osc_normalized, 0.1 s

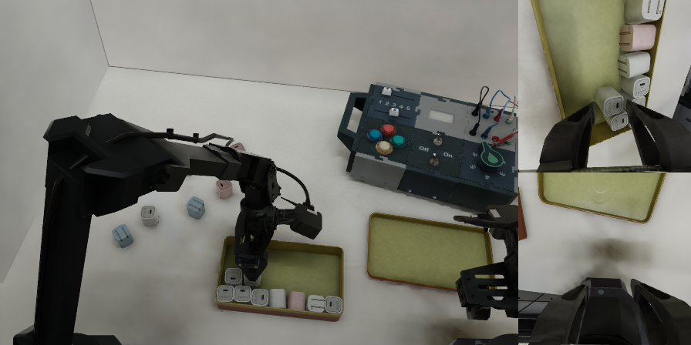R 105 -297 143, 0 0 -100, 1 -100 0, 52. L 219 58 44, -39 4 -92, -91 12 39, 40. Camera -110 44 820, 57 0 -82, 0 -100 0

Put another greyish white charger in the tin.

[0.000, 0.000, 0.000, 0.000, 0.000, 0.000, -0.56, -0.036, 0.000, 0.008, 0.000, 0.000, 0.000, -0.41]
